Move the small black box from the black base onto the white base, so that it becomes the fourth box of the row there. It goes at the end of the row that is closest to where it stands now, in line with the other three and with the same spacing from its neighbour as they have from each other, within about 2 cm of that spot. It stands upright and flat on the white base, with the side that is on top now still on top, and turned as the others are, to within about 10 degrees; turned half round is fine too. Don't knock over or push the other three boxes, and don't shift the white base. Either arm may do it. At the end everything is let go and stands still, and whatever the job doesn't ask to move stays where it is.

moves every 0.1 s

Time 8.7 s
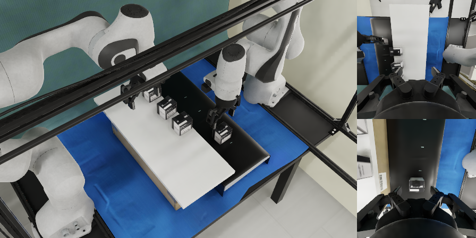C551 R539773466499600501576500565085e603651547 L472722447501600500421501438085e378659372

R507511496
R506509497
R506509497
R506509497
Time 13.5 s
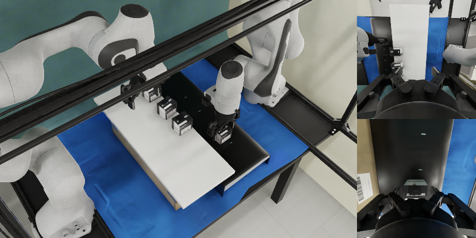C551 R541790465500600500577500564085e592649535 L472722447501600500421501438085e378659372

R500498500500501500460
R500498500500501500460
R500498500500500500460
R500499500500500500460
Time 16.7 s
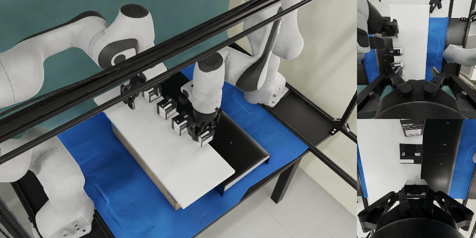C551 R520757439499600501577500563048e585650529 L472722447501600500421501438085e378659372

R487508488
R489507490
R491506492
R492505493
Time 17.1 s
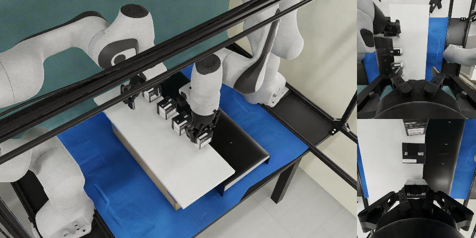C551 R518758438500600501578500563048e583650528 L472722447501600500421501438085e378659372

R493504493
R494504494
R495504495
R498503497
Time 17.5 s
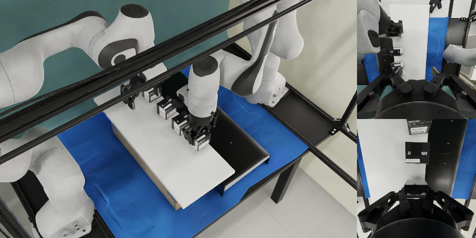C551 R517758437500600500578500563048e582651527 L472722447501600500421501438085e378659372

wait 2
R501498501
R501498501
R502498501
R502498501
R502498502
R502498502
R502498502
R502498502
R502502502
R501505502
R501508502
R501511502
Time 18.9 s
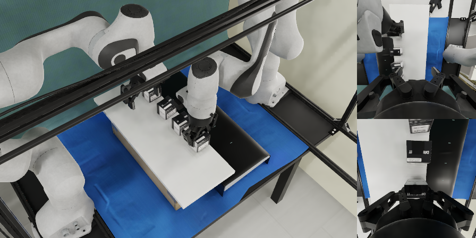C551 R516759436500600501578499563048e581651526 L472722447501600500421501438085e378659372

R501513502
R501514502
R501512501
R500510500
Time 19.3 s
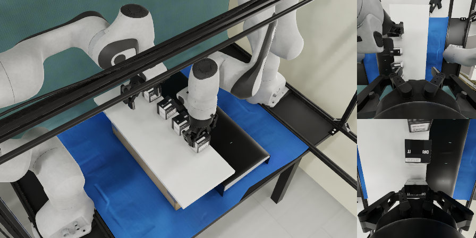C551 R517761436500600500577500563048e581651526 L472722447501600500421501438085e378659372

R500508499
R500507499
R499507499
R499507499
R499507499
R499506499
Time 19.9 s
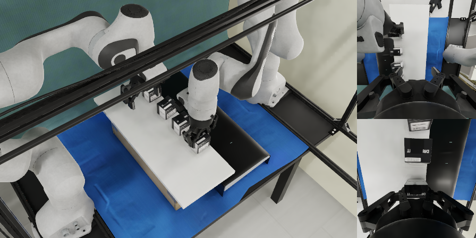C551 R517762436500600500577500563048e581651525 L472722447501600500421501438085e378659372

R500504499
R500502500
hold
hold
R500501500500500500537
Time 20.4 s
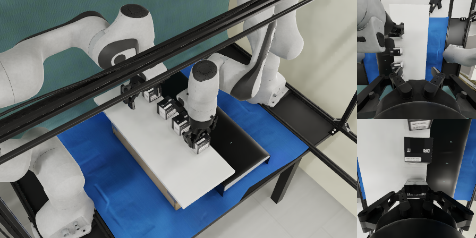C551 R517763436500600500577500563049e580651525 L472722447501600500421501438085e378659372

R500501500500500500537
R500500500500500500537
R500500500500500500530
R500476500500500500519
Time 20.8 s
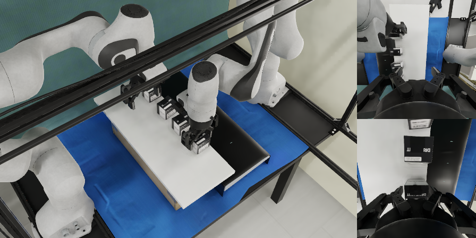C551 R517764436500600500577500563081e580651525 L472722447501600500421501438085e378659372

R500452500500500500507
R500431501
R502415503
R504431505
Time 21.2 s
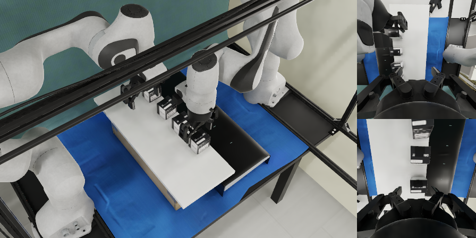C551 R515752435500600501577500563085e582651527 L472722447501600500421501438085e378659372

R506454506
R507478506
R507491506
R506495504
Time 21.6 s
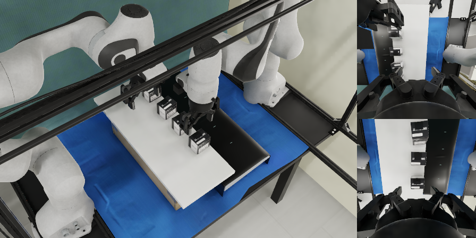C551 R515742436498600501578500563085e585650530 L472722447501600500421501438085e378659372

R505495502
R504494500
R503494499
R502496499
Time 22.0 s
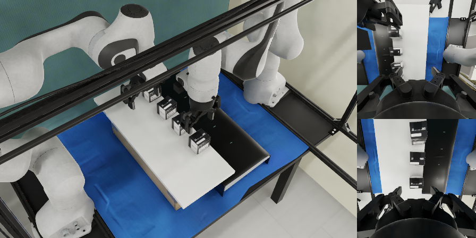C551 R516741436500600501577499563085e586650530 L472722447501600500421501438085e378659372

R501498499
hold
hold
hold
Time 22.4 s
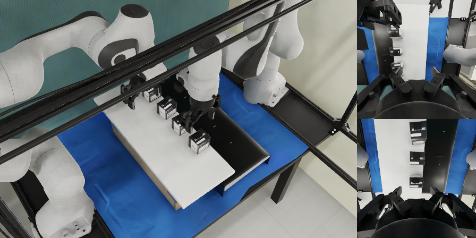C551 R517740436500600500577500563085e586650531 L472722447501600500421501438085e378659372

hold
hold
hold
hold
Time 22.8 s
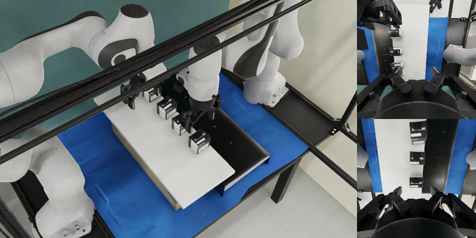C551 R517740436500600500577500563085e586650531 L472722447501600500421501438085e378659372

hold
hold
hold
hold
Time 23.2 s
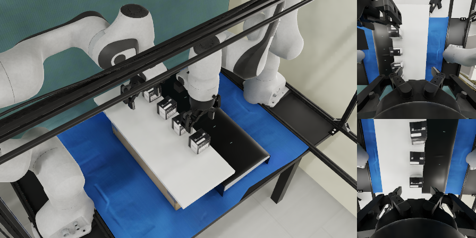C551 R517740436500600500577500563085e586650531 L472722447501600500421501438085e378659372

hold
hold
hold
hold
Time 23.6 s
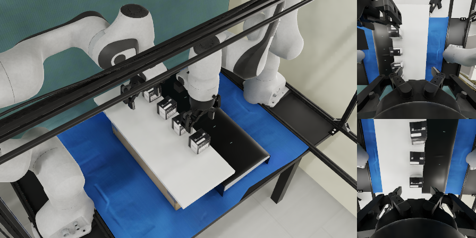C551 R517740436500600500577500563085e586650531 L472722447501600500421501438085e378659372

done
